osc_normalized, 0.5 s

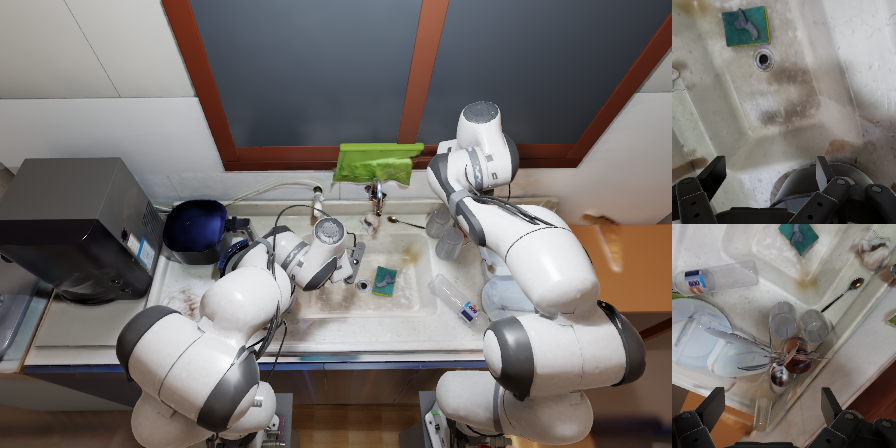R 540 -340 396, 13 -23 -96, 86 50 0, 88. L 415 67 191, 22 4 -97, -92 34 -19, 84. Camera -124 42 1277, 54 0 -84, -1 -100 0

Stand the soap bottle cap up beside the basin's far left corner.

[0.000, 0.000, 0.000, 0.000, 0.000, 0.000, -0.99, -0.111, -0.347, -0.038, 0.034, -0.052, -0.107, -0.91]
